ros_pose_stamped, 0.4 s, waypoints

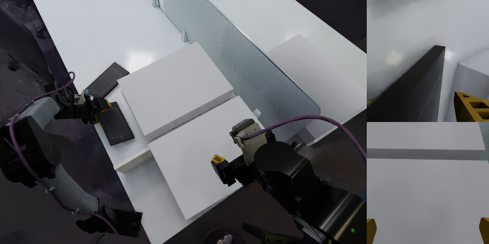R 234 -62 291, 60 47 -65, 62 -78 1, 93. L 401 430 35, 42 -53 -73, 47 -56 68, 47. Camera 95 12 778, 36 11 -93, 14 -99 -7
right_pose: {position: {x: 0.2336, y: -0.0624, z: 0.2915}, orientation: {x: -0.857, y: -0.301, z: -0.395, w: 0.136}}
right_gripper: {position: 0.0930}
left_pose: {position: {x: 0.4013, y: 0.4296, z: 0.0351}, orientation: {x: 0.876, y: 0.315, z: 0.114, w: 0.346}}
left_gripper: {position: 0.0473}

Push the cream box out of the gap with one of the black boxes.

right_pose: {position: {x: 0.2338, y: -0.0625, z: 0.2915}, orientation: {x: -0.857, y: -0.301, z: -0.395, w: 0.135}}
left_pose: {position: {x: 0.3810, y: 0.4478, z: 0.0392}, orientation: {x: 0.900, y: 0.343, z: 0.074, w: 0.256}}
left_gripper: {position: 0.0544}
